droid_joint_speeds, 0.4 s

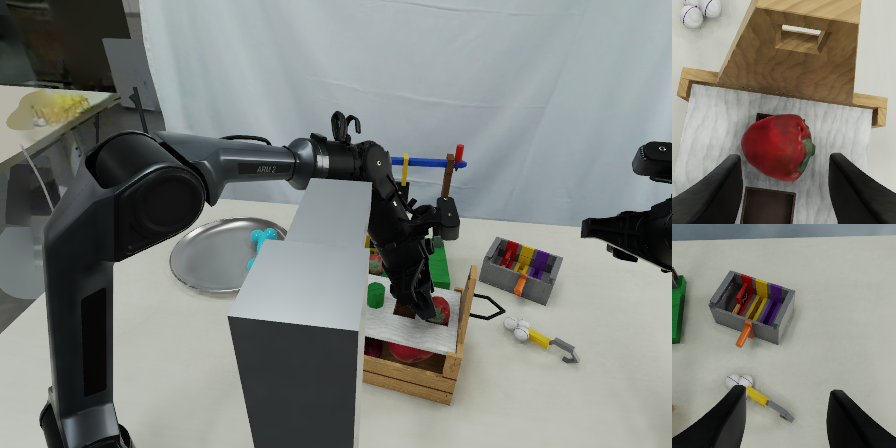R joints -30 57 -46 1 36 0, 289 -294 266, 74 -4 -67, -6 -100 -1, 41. L joints -43 109 -84 -29 57 60, 281 -60 143, -4 -47 -88, -100 -5 7, 46. Camera -176 -22 566, 81 17 -56, 20 -98 0

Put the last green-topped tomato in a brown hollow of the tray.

[0.00, 0.00, 0.00, 0.00, 0.00, 0.00, 0.58, 0.00, -0.02, 0.03, -0.01, -0.02, 0.01, 0.54]
